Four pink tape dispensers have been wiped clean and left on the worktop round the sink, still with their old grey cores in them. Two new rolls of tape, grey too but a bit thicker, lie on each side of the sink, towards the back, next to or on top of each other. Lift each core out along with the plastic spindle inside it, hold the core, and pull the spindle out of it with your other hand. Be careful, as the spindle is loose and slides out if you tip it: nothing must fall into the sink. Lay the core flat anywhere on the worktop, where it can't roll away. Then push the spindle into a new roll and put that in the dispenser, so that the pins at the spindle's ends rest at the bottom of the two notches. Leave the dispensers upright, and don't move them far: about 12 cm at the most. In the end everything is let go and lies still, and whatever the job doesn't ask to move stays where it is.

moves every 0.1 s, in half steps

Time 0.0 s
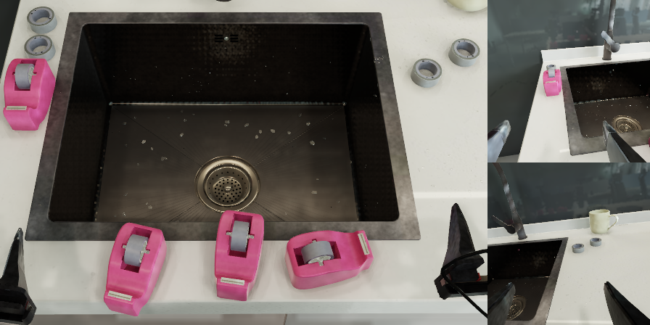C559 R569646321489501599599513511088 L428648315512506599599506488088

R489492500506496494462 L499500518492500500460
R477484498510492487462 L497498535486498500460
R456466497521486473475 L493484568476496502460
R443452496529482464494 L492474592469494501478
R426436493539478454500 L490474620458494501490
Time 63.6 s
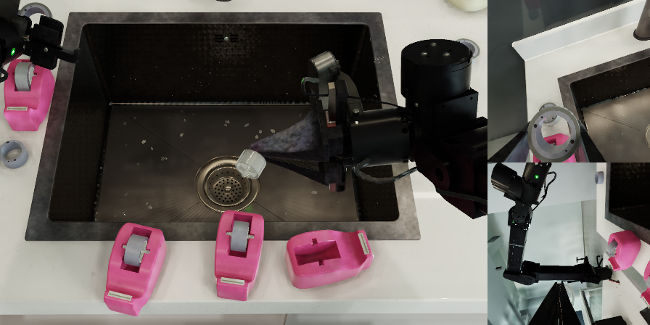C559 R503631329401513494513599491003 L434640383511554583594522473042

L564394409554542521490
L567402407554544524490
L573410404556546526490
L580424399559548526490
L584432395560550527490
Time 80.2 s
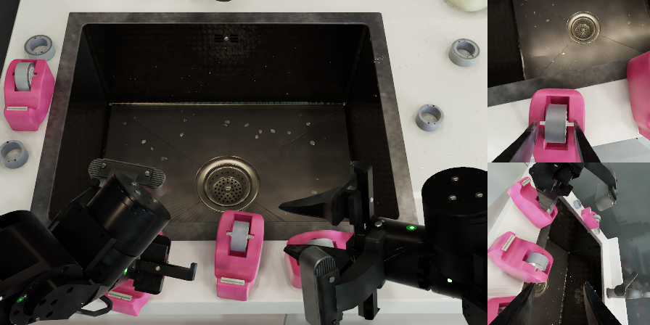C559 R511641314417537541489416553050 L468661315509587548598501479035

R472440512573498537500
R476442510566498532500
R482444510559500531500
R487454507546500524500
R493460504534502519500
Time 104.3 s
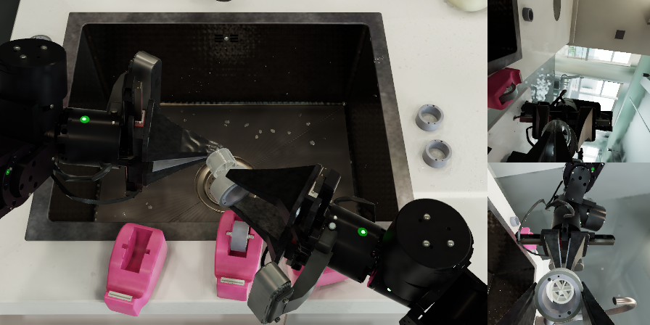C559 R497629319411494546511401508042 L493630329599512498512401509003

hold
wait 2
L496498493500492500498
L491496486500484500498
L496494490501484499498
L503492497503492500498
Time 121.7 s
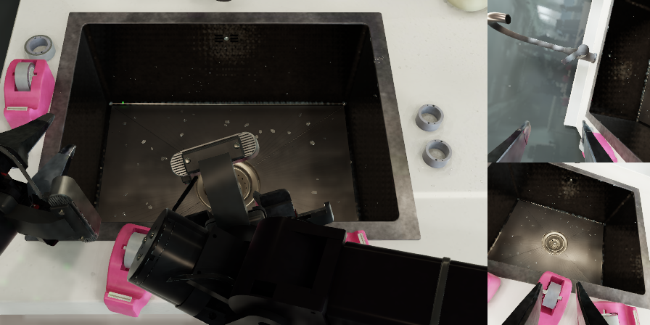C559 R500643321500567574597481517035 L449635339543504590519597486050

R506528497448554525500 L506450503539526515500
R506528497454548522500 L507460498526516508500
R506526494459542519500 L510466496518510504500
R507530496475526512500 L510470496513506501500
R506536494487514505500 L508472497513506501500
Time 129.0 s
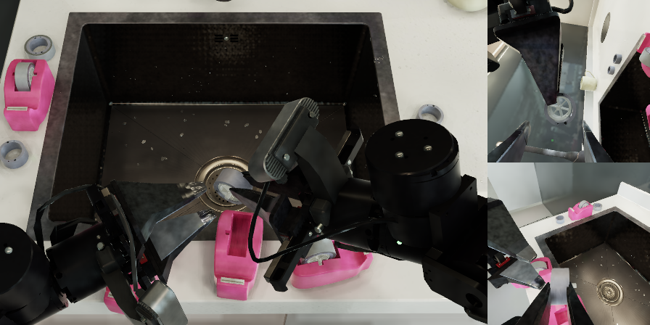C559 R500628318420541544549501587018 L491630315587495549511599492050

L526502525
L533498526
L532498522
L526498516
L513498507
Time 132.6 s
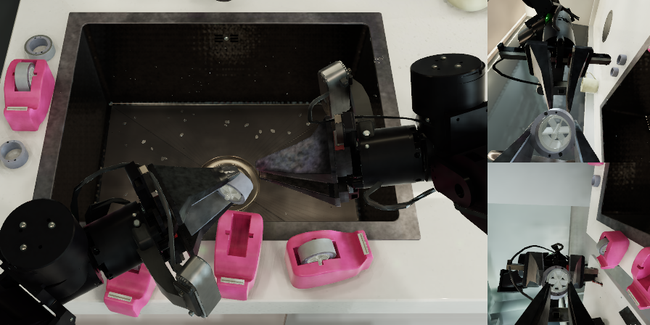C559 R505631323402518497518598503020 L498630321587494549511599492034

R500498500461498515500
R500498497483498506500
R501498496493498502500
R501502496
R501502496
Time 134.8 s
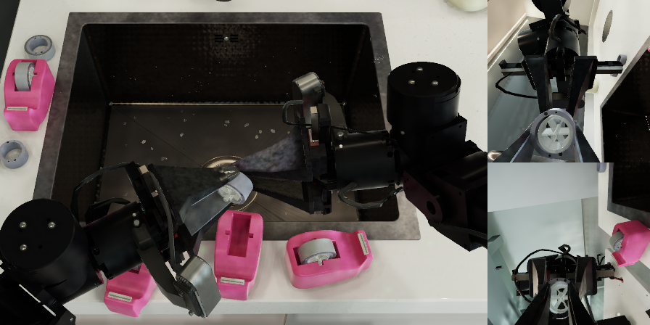C559 R498631322401512494513599490020 L498630321587494549511599492034

R497500506
R497500506503502500481
R497500506503502500481
R497500503503502500493
hold
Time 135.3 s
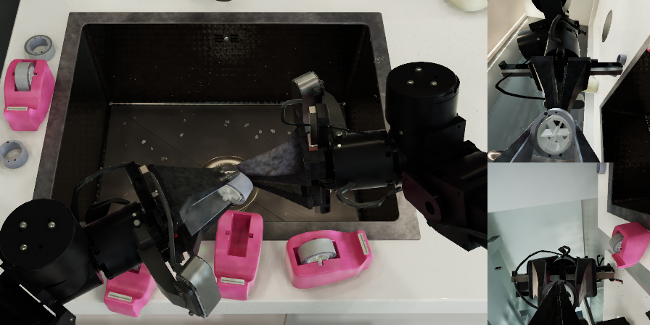C559 R498631322401513494513599491004 L498630321587494549511599492034

hold
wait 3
R504500510
R510500518
R515500525
R516500527
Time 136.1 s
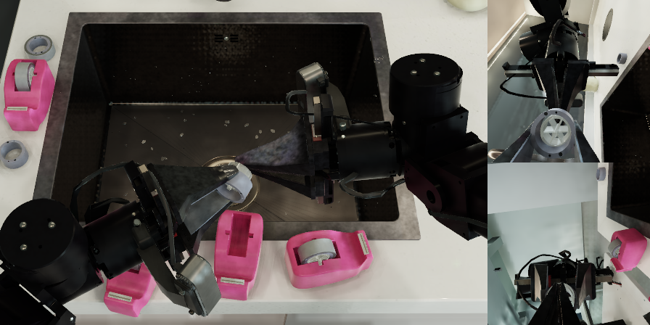C559 R500631326401513496513599492004 L498630321587494549511599492034

R515500522
R515500519
R509498508
R506498500
R501498496
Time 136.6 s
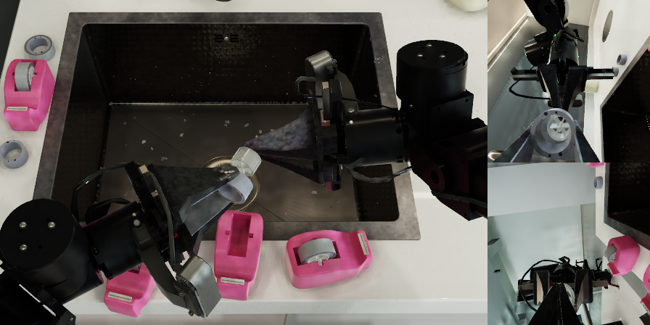C559 R502631330401513497514599491004 L498630321587494549511599492034

R501496496
R501496496
R501496496
R501498496
hold
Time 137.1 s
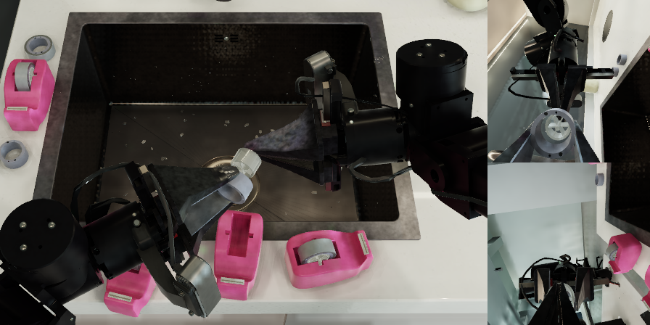C559 R502631329401513495513599491004 L498630321587494549511599492034

hold
hold
hold
L483502492
L469504484
L446510490484486493490
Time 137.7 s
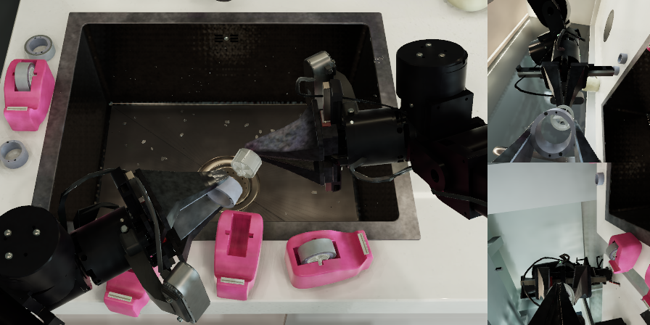C559 R502631329401513495513599491004 L494630319587493550512599492034

L432518502467472485490
L418522519451458478490
L414526529443450473490
L413532533439446472490
L412536532437446470490
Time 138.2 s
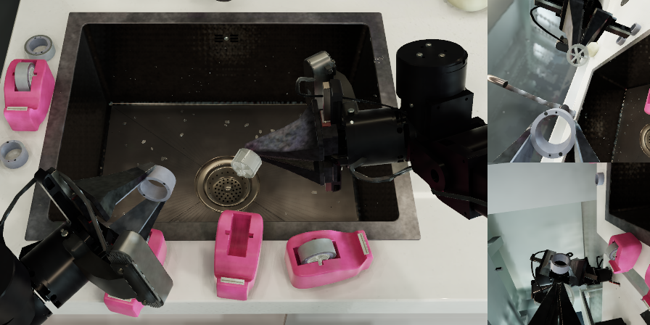C559 R502631329401513495513599491004 L476632323564502577537587467034

L410540530437446470490
L410540528437446470490
L411544526439446472490
L410550525439446472490
L411554523440446470490
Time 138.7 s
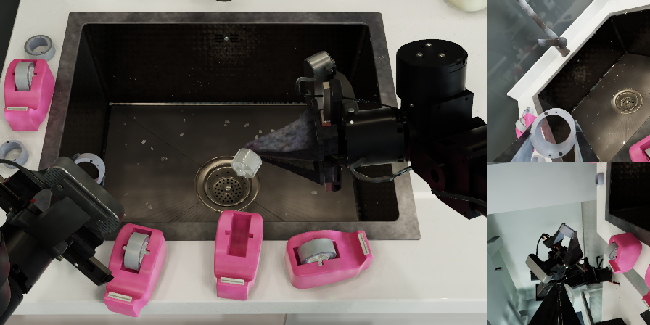C559 R502631329401513495513599491004 L456640329531531590570557457034

L411556520438446469490
L413560519438446469490
L415562516441446469490
L417564515441446469490
L418564513441448469490
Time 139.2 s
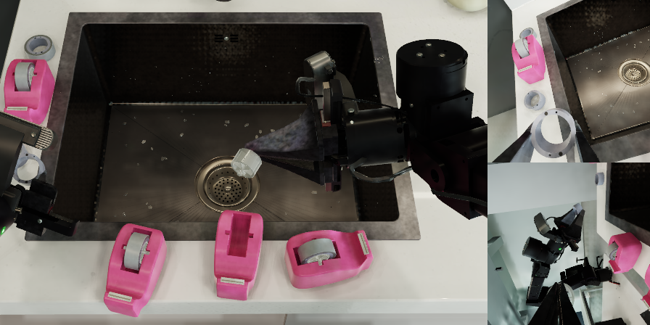C559 R502631329401513495513599491004 L435652335504566575595522476034

L422568512444450469490
L428574509446452470490
L452576501461466480490
L473572496477480486490
L491556495490492493490
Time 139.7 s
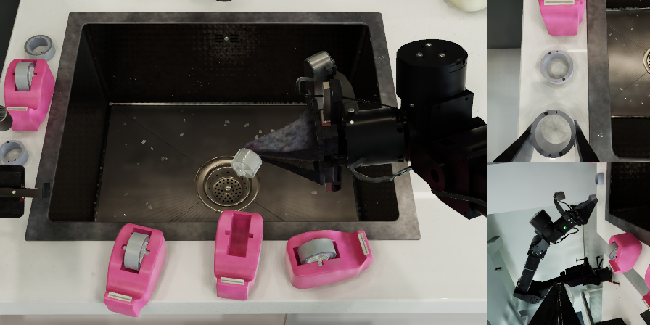C559 R502631329401513495513599491004 L422668337498585552600502500034

L496540499497496497490
L500520500
L500510500
L499504499499498499515
L498506496497498500515
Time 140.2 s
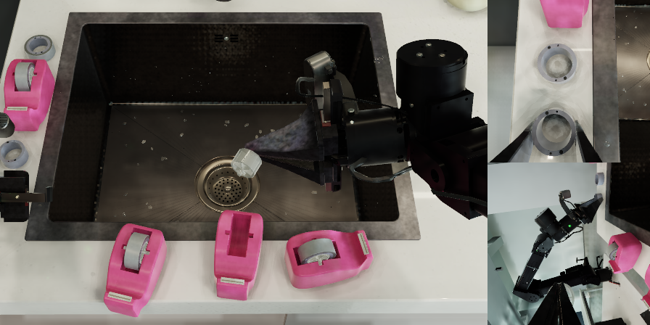C559 R502631329401513495513599491004 L422671338498585552600502501041

L498506496497500500511
L498506496
L498504496
L500504497
L501504496
L500486494
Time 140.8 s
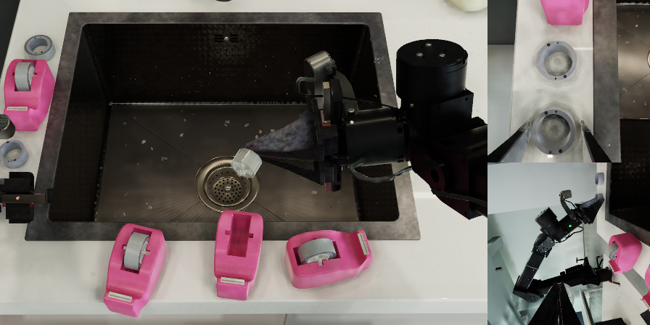C559 R502631329401513495513599491004 L422672337498586551600502501048

L500468494
L502440516
L501426534
L500418566499500499500
L501420586
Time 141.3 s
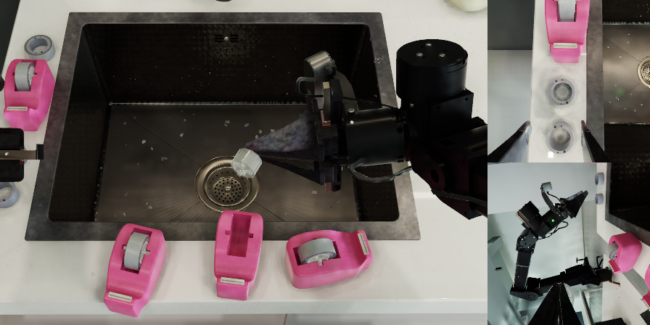C559 R502631329401513495513599491004 L422656347498586552600501501048

L502428602496500499511
L501436606496500499511
L501466615493500499506
L501492620494502497500
L503532616494502497500
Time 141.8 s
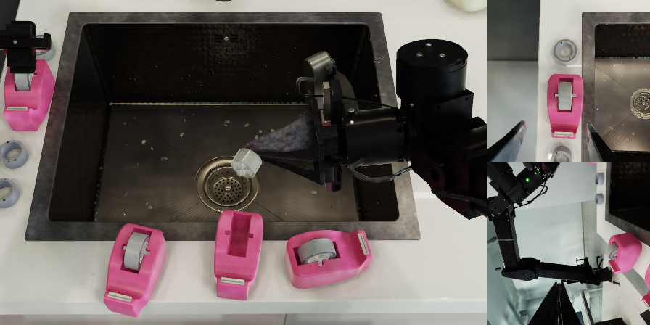C559 R502631329401513495513599491004 L422648376499587549600501501058

L503554610
L502558596496500499500
L502552585
L501534559
L502524541
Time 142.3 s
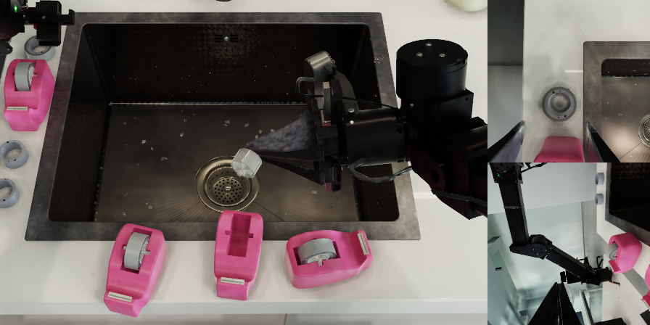C559 R502631329401513495513599491004 L422661396499589546600500501058

L500506520
L502496507
L501492501
L501492501
L501492501
L501494501
L501494501
L501496501
hold
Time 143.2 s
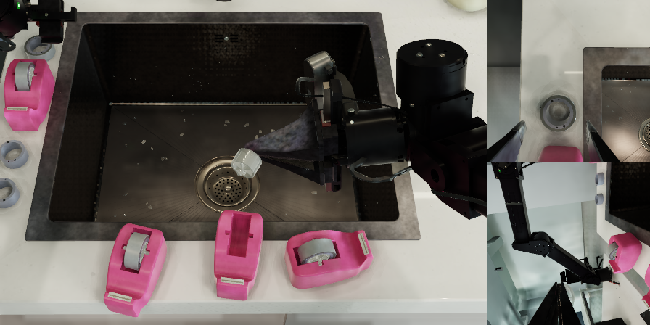C559 R502631329401513495513599491004 L422662398500589546600500501058

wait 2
L500508506497500500500
L499520510
L499542510
L500554508
L500546508
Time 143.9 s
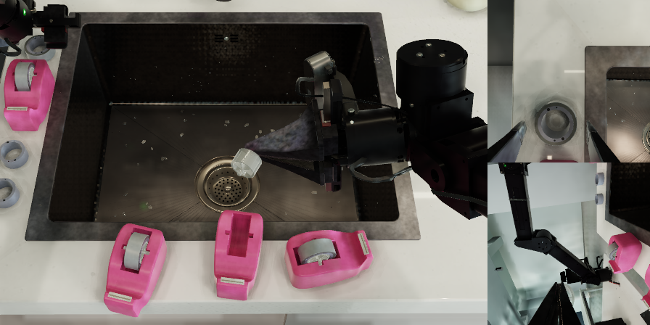C559 R502631329401513495513599491004 L423668399500589545600500501058

L499534507
L500518506
L499510504
L500508503
L500508500
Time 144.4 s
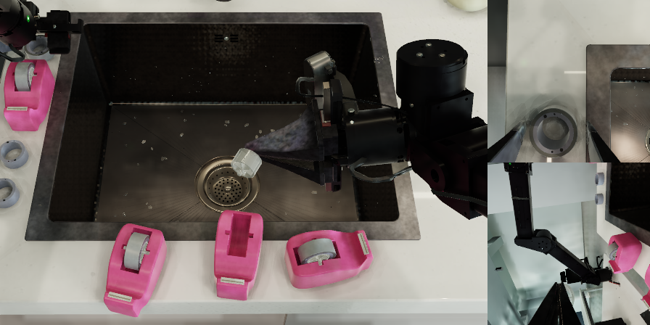C559 R502631329401513495513599491004 L423670400500589546600500501058

L500508500
L500508500
L499504501
L499504501
hold
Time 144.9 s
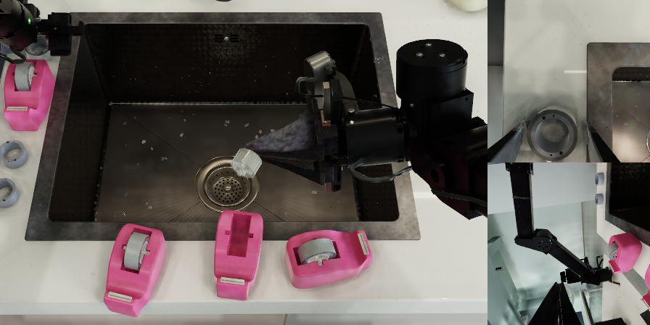C559 R502631329401513495513599491004 L423671400500589545600500501058

hold
hold
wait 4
L501500499497500500473
L501500499497500500473
L500502497497500500484
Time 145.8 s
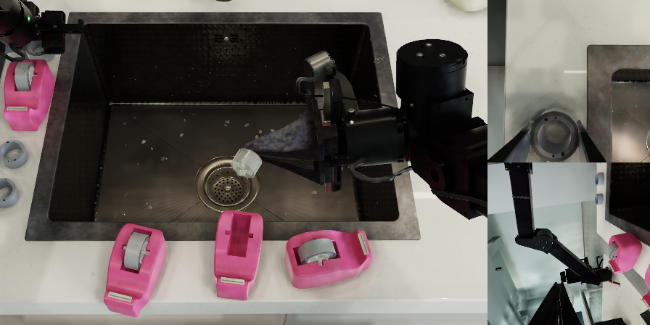C559 R502631329401513495513599491004 L422671400500589545600500501042

L500504497500500500490
L501504499500500500490
L501502499500500500490
hold
hold
L500488497
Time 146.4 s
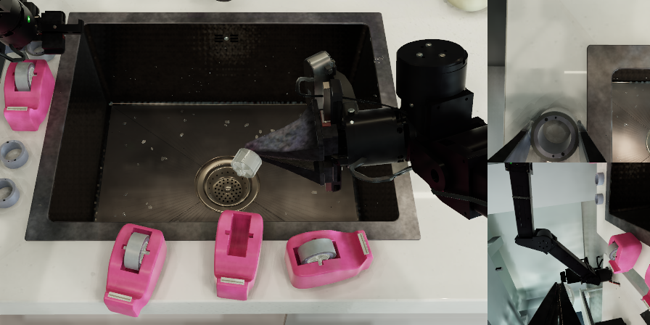C559 R502631329401513495513599491004 L422671400500589545600500501042

L498474496503500500490
L500440492507500501490
L501408493514502500490
L521382470531514508490
L544380445543528516490
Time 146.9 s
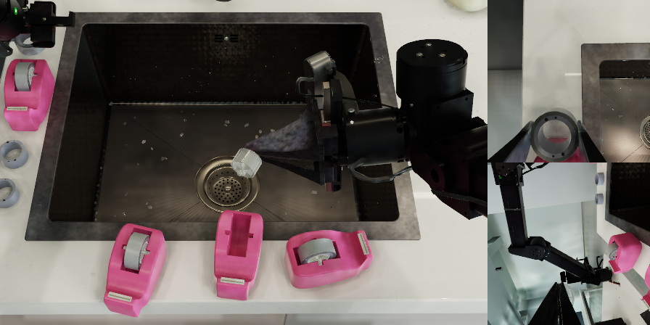C559 R502631329401513495513599491004 L424658393500586551600502496042

L565384435554540524490
L576390435560548527490
L576400429561548528490
L573400426561548528490
L575404425563548530490
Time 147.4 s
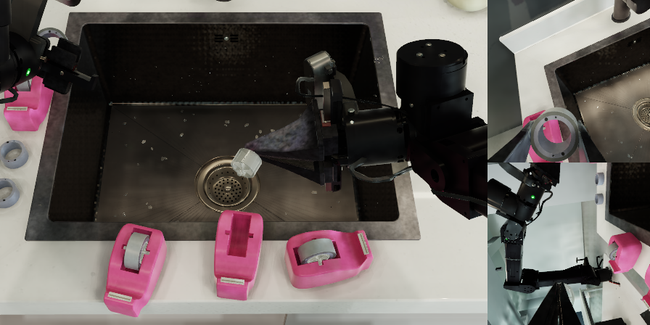C559 R502631329401513495513599491004 L441638373511560579590528466042

L580410419564550531490
L583424413563552530490
L584434412563552530490
L584448409563552530490
L586458405564552528490
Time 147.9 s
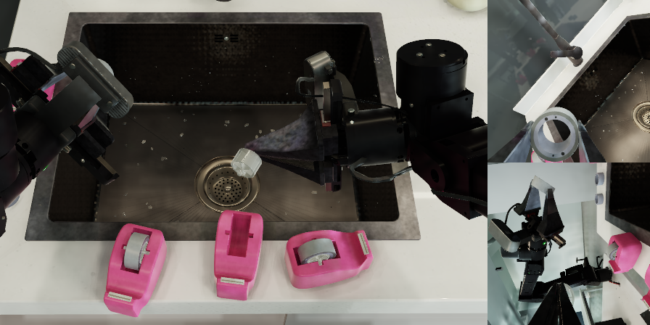C559 R502631329401513495513599491004 L461628350537528589561564454042

L586472405564552528490
L585482402564552528490
L585492399564552528490
L585496396566552527490
L585498402564550525490
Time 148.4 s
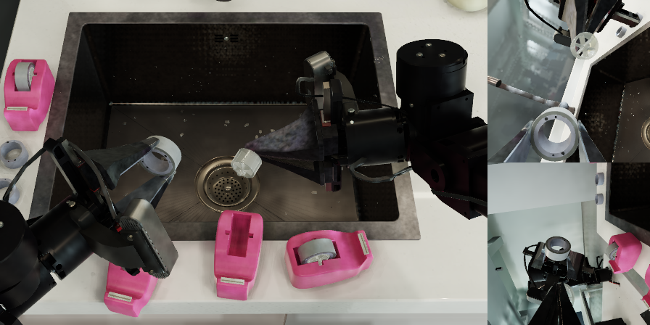C559 R502631329401513495513599491004 L481631326570504572525592470042

L587498406563548524490
L581492447547534517490
L573486484533522509490
L553478509518508501490
L536476515511502497490
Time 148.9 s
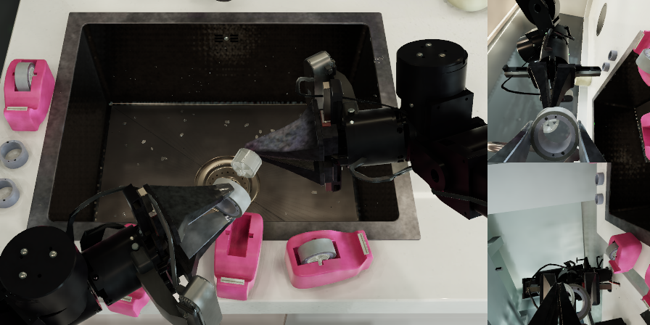C559 R502631329401513495513599491004 L497633317584499554509599489042

L516478512507498496490
L506484506507498496490
L501484501507500496490
L501484501506500497490
L501486501
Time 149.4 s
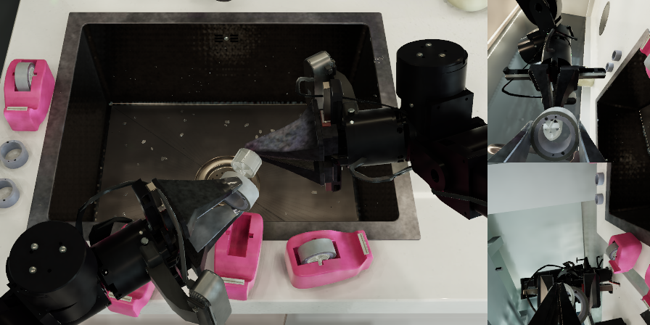C559 R502631329401513495513599491004 L499632318584497555509599491042

L501488501
L499490501
L500490500
L500494500
L500496500
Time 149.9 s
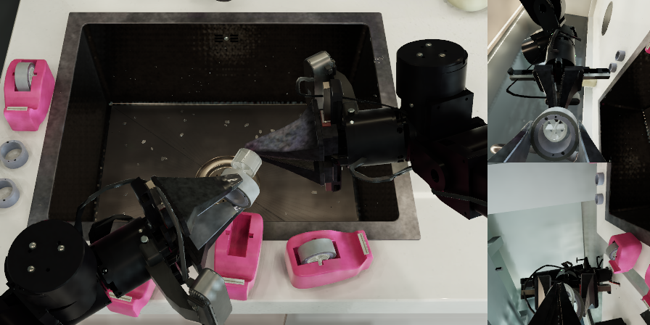C559 R502631329401513495513599491004 L499631318584496555510599492042

hold
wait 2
R506502494501508499498
R511504488504516496498
R508504494503514497498
R501504501501508499498
